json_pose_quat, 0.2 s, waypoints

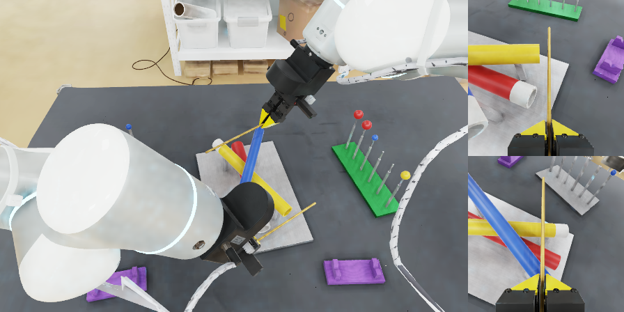R 685 -51 122, -11 52 -85, 81 53 23, 3. L 441 -7 64, 27 -41 -87, -84 -55 0, 4. Camera 183 23 592, 66 -1 -75, -2 -100 -1
{"right": {"position": [0.685, -0.051, 0.122], "rotation": [0.171, -0.431, -0.859, -0.218], "gripper": 0.003}, "left": {"position": [0.441, -0.007, 0.064], "rotation": [0.119, 0.851, -0.461, 0.223], "gripper": 0.004}}

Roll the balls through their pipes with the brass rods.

{"right": {"position": [0.656, -0.074, 0.121], "rotation": [0.184, -0.437, -0.857, -0.200], "gripper": 0.000}, "left": {"gripper": 0.000}}
